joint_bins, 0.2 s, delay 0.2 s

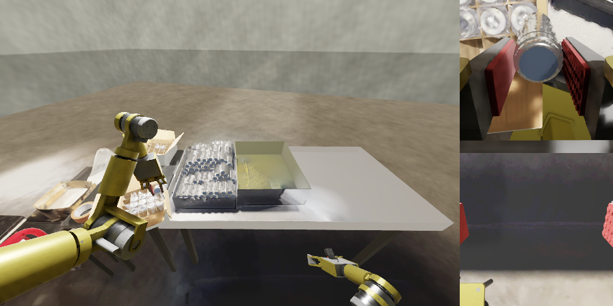R joints -122 75 -118 123 -21 -61 -143, 373 -419 -79, 54 0 -84, -1 -100 0, 83. L joints -137 -106 106 -87 2 131 -42, 531 328 210, 9 3 -100, 37 -93 1, 32. Torso joints 265. Base. Camera 57 0 760, 81 0 -58, 0 -100 0

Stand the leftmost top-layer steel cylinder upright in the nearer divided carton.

128 128 128 128 128 128 128 255 126 140 122 136 113 131 128 0 128 128 128 128
